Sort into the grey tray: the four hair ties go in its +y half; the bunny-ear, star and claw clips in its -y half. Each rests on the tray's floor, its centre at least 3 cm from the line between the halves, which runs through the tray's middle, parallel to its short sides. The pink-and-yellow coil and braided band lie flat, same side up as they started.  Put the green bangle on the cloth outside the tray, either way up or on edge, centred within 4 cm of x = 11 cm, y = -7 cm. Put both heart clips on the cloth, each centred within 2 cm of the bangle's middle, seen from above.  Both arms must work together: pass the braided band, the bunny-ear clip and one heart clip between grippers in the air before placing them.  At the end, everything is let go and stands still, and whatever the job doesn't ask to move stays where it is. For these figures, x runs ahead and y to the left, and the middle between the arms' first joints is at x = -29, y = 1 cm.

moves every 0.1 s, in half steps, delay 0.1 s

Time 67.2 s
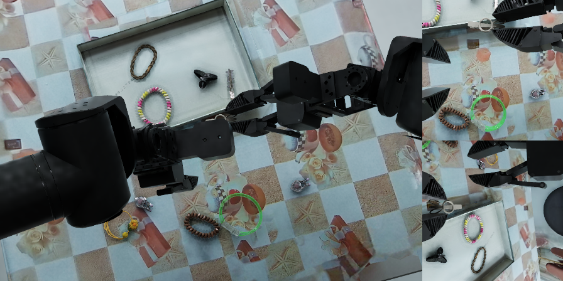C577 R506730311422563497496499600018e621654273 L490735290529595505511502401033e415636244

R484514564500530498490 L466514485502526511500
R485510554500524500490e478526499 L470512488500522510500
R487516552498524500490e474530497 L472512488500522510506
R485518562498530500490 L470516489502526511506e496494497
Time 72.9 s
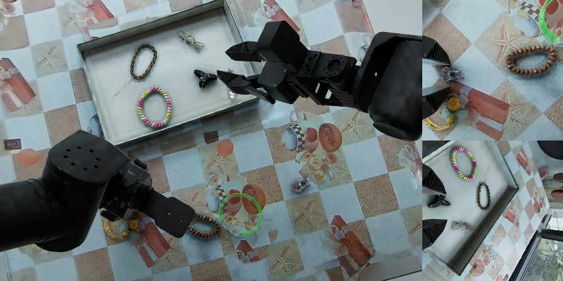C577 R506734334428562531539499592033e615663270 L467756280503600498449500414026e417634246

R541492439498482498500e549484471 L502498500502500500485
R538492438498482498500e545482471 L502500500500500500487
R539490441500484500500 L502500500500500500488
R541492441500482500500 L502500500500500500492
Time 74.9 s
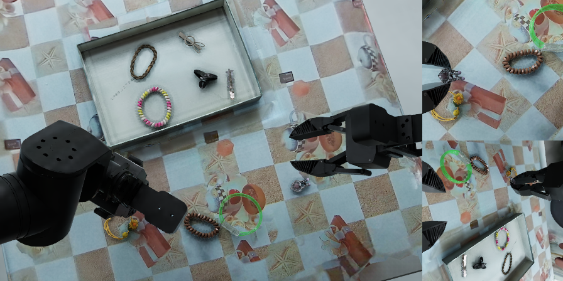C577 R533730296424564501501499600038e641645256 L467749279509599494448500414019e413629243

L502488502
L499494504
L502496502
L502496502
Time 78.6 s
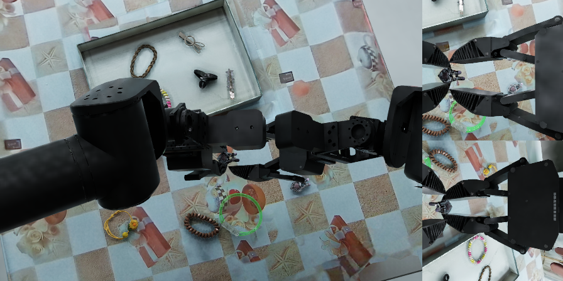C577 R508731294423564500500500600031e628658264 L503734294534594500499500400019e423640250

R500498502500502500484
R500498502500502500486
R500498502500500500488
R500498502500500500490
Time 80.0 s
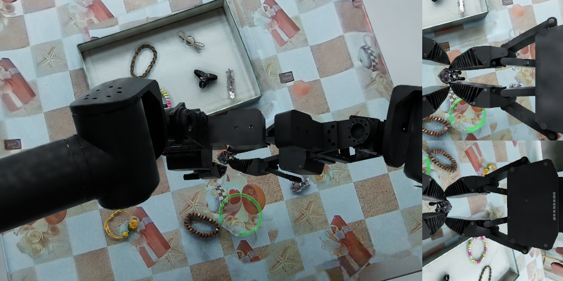C577 R508731294424564500500500600015e628658264 L503734295534594500500500400029e422640250

R512502502 L490498500
R523506505502500502490 L478498499
R539532516501500506490 L462502494500504500500
R546554524500500510490 L458506485498506498500
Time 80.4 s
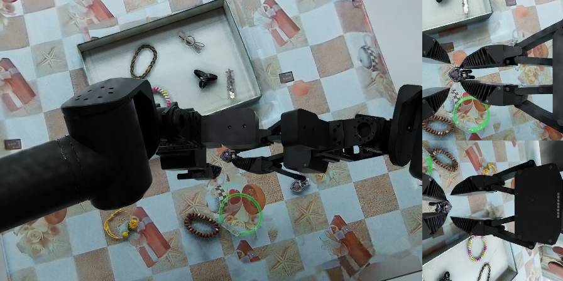C577 R510731295422562500500499600015e629658263 L500734294535594500499500400032e421639248

R541554519499502506490 L466506485
R531558517499502504490 L481510472498510498500
R519562518498500510490 L493514458499518496500
R523572519498502508490 L490520451499516496500
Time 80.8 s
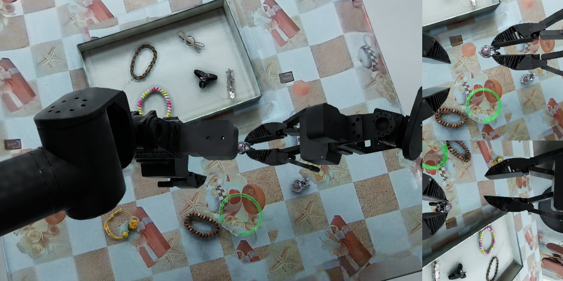C577 R515740300417556500500499600015e629661260 L495735290536593497493500400032e416639244

R520562512 L497526444499520494493
R513550505498500502490 L504532433498524491493
R506540501 L503532435495520493495e487524475
R506532499 L501534437495520493500e489526475
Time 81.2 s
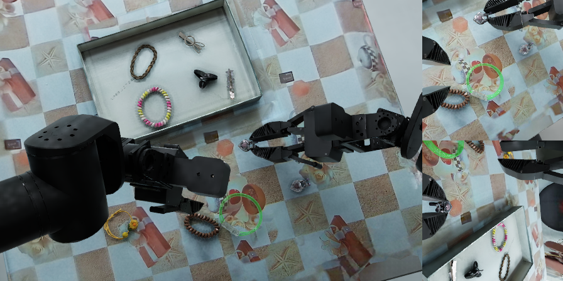C577 R518750303415553500500499600015e624667259 L494740279540591491478500402027e412640240

R505520495e492514488 L505536436498522491500
R503514495e496512489 L501532447497516493500
R500508498500502500515 L500524461496512497500
R502502498500500500515 L500520471498510498500
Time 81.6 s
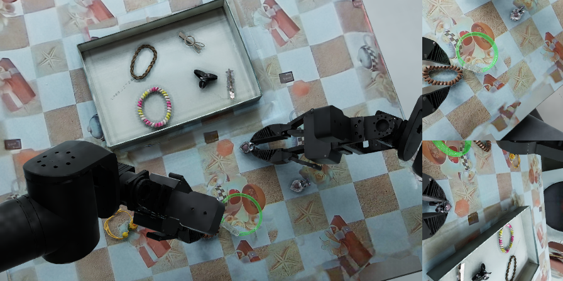C577 R518753303415553500500500600015e622670258 L495746268543589484466500406027e411644236

R501500496500500500513 L502514482498506498500
R502500498500500500506 L500506492
R502490498
R502480498
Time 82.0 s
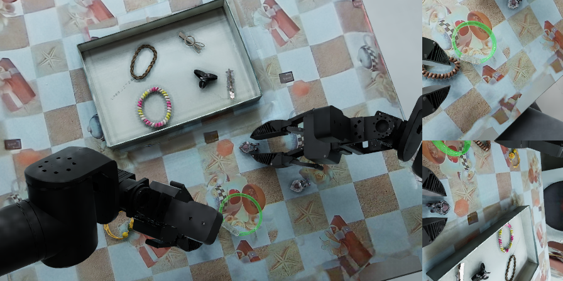C577 R518753303415553500500500600029e622669258 L495748265543588482463500407027e411645235

R502472500
R502470500
R502472500
R502478500
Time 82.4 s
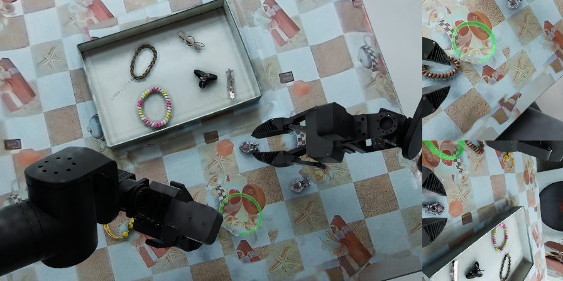C577 R518748303415553500500500600029e625667258 L495748265543588482463500407027e411645235

R500482502
R502484500
R502484500
R504484501
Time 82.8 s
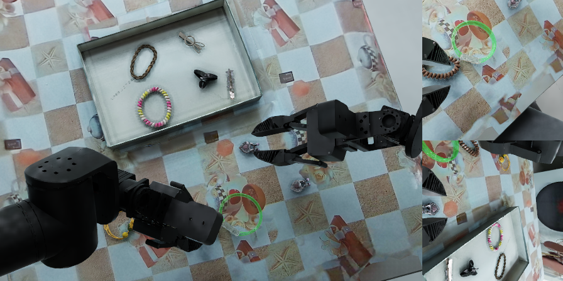C577 R518745303415553500500500600029e626665258 L495748265543588482462500407027e411645235

R502486502
R502492502
hold
hold
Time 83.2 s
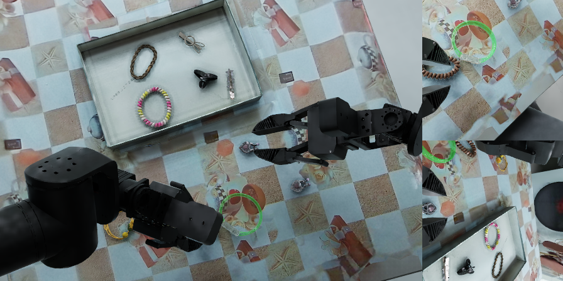C577 R518743303415553500500500600029e627664258 L495748265543588482462500407027e411645235

hold
hold
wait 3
L500508500
L500518500
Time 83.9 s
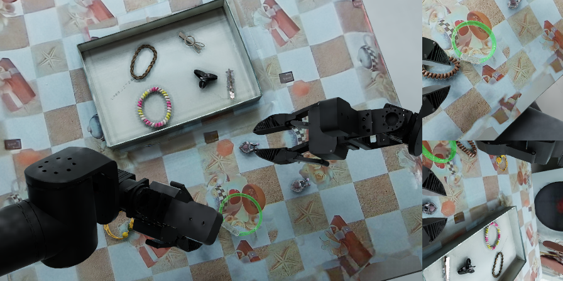C577 R519742303415553500500500600029e628664258 L495748265543588482462500407027e411645235

L500530500
L502536498
L500530498500498500492
L501520496500500500492
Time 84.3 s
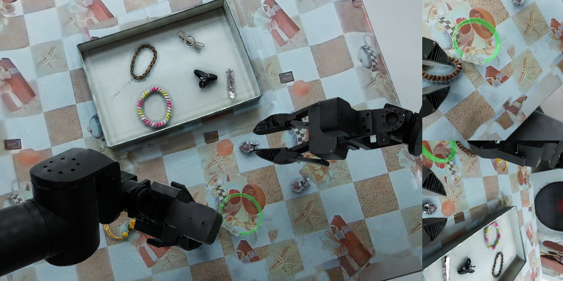C577 R519742303415553500500500600029e628664258 L495754266544588483463500407026e413648236

L500510498500500500484
L498506498500500502486
L498502500500500502488
L500500498498500500491
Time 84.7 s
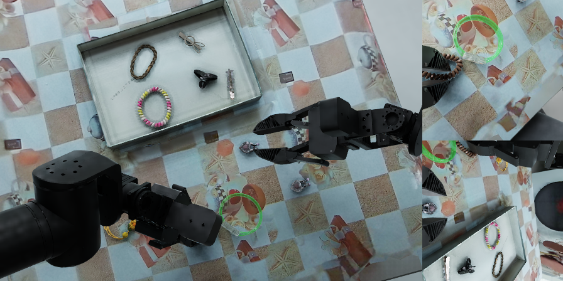C577 R519742303415553500500500600029e628664258 L495755266543588483463500407009e413649236

L502500498498500500493
L502500500500500500495
L502500500500500500495
hold
L500492500
L500482500
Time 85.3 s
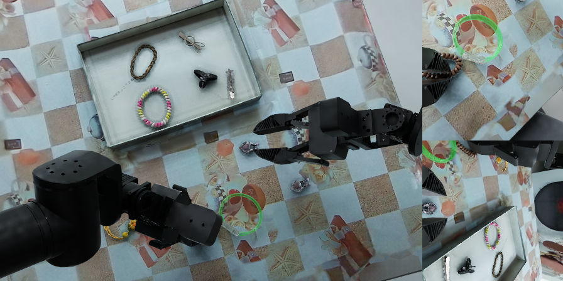C577 R519742303415553500500500600029e628664258 L495755265543588483463500407007e413648236

L500466500
L502456500
L502460502
L502470502
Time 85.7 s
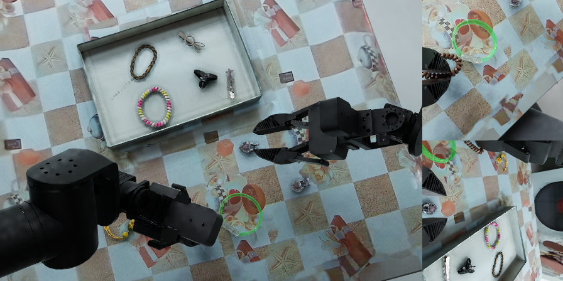C577 R519742303415553500500500600029e628664258 L495749265543588483463500407007e411646235

L500486500
L500494500e497506493
hold
hold
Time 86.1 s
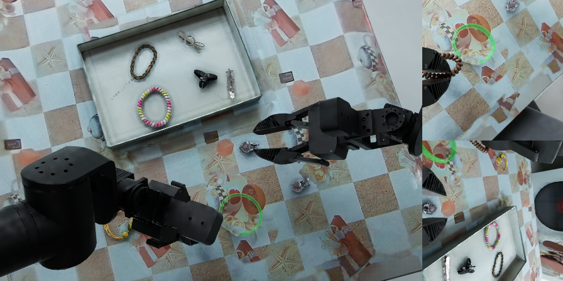C577 R519742303415553500500500600029e628664258 L495746266543588483463501407007e410644234

hold
hold
L494498511500494500493
L487492522500488500493
L476486544500480500493
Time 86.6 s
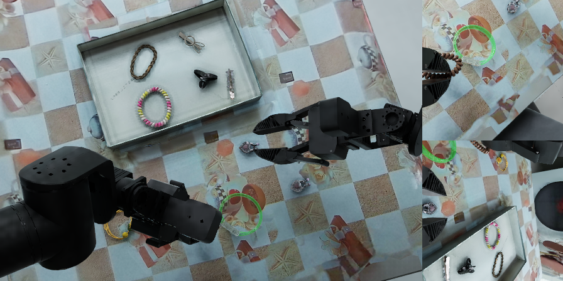C577 R519742303415553500500500600029e628664258 L494745267544588484465500406007e409645234

L467480558500474500493
L473484551502478500493
L473484550502478500493
L470482557500474500493
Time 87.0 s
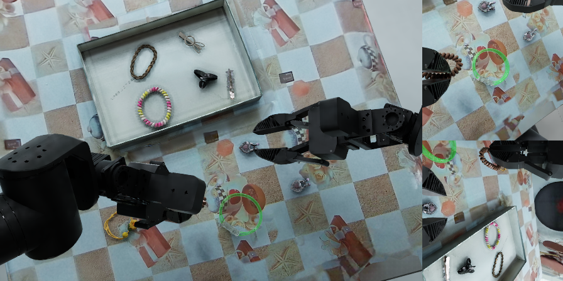C577 R519742303415553500500500600029e628664258 L490743275546588490478500402007e408643232

L465482558502476500493
L467482558502476500493e496504491
L464484562500472500493e498506491
L470486553500476500493
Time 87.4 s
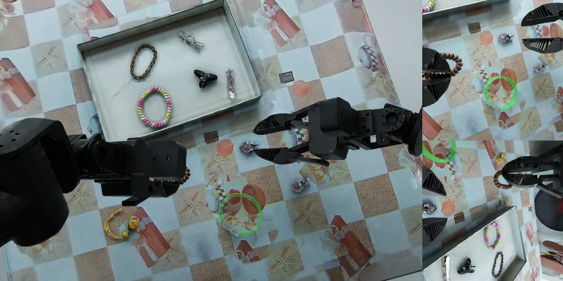C577 R519742303415553500500500600029e628663258 L483739287547589499497500400007e407642230

R503502496496502497500 L468492555500476500493
R505502495495504495500 L467494560500472500493
R503498495495504495500 L470496555500474500493
R506498493489508492506 L472498553500476500493
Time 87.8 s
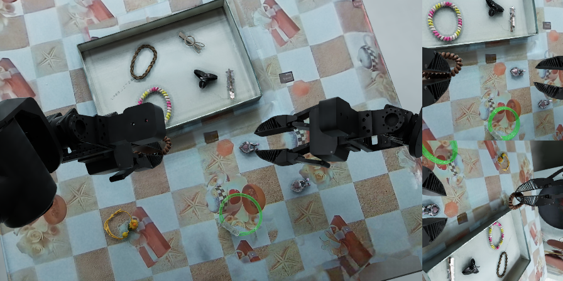C577 R519743302417555501503503600029e629663258 L476737298546589507516500401007e407643231

R510500490484512487506 L467502560500472500493
R508498489486510487505 L470502553502476500493e509516504
R508496489486512489506 L471504551502476500493e511518504
R513498488484516487505 L468506557500472498493
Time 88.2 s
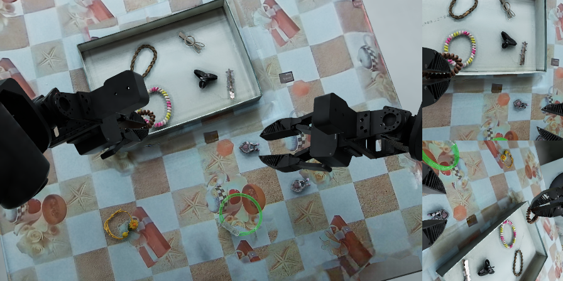C577 R522744300422563501512512599035e630660259 L470737309544589515533500406007e409645232

R510498490486514487500 L470506553500476498493
R508496489486516487506 L470514553500478500493
R513498486483520484505 L470522557500474500493
R508498489490514490500 L477516540500480500493
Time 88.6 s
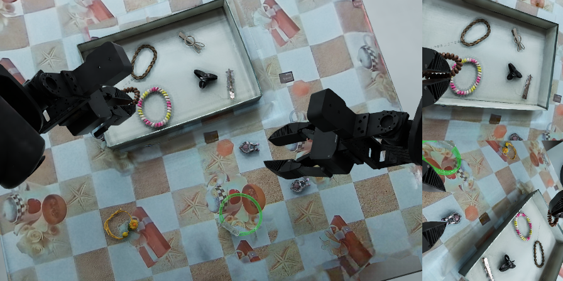C577 R525744298430571503526522594041e632658259 L464739320541588523549500413007e412647235

R508498491490516488506 L485534521498488500493
R515504485483524482505 L490556518500492500493
R514502482484526480508 L494564509
R510500484486526481506 L496556501
